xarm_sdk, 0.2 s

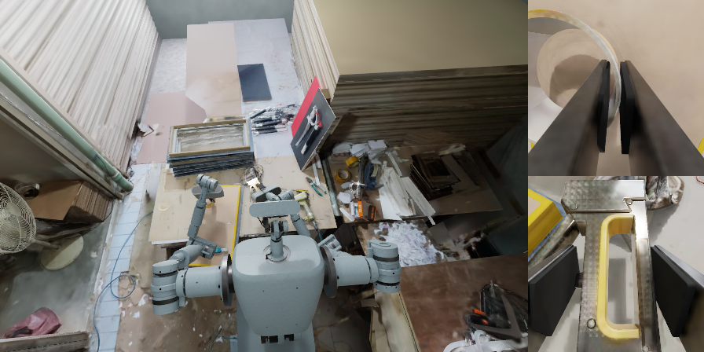R 546 42 81, 60 29 -74, 42 -91 -1, 54. L 490 317 98, 10 0 -100, 0 -100 0, 6. Camera -104 47 1375, 50 -3 -87, -7 -100 -1
right.set_servo_cartesian([545.7, 42.4, 80.6, -179.3, -41.9, 24.3])
right.set_gripper_position(521)
left.set_servo_cartesian([489.5, 316.8, 98.4, 179.7, -5.7, 0.1])
left.set_gripper_position(62)

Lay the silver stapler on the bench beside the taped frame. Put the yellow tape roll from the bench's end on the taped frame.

right.set_servo_cartesian([541.5, 51.6, 44.7, -179.3, -41.7, 23.8])
right.set_gripper_position(128)
left.set_servo_cartesian([486.3, 313.9, 75.2, 179.8, -5.1, 0.5])
left.set_gripper_position(0)
